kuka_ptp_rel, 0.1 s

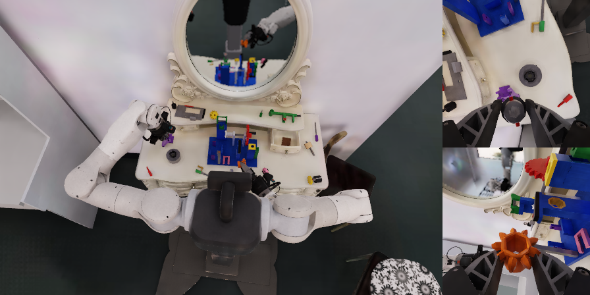R joints -45 -22 -27 -126 138 -45 47, 289 -56 152, 78 61 10, 17 -5 -98, 30. L joints -172 12 159 -113 -1 18 -89, 387 290 230, 19 -10 -98, -94 29 -21, 31. Camera -199 12 1242, 47 2 -88, 6 -100 1

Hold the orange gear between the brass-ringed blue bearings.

R: PTP_REL {A1 -0.53, A2 -0.18, A3 0.36, A4 0.58, A5 1.13, A6 0.38, A7 0.70}
R: GRIP(0.0)
L: GRIP(0.0)
